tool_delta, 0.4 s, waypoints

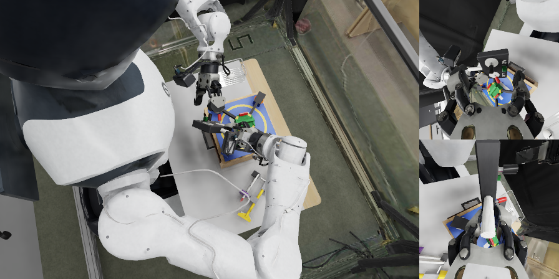R 62 804 258, -73 49 48, 23 -47 85, 25. L -11 721 309, -8 55 -83, -60 64 48, 95. Camera 1072, 0 96 27, 100 0 0

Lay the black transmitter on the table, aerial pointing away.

R500500500500500500475 L498501509491491482515
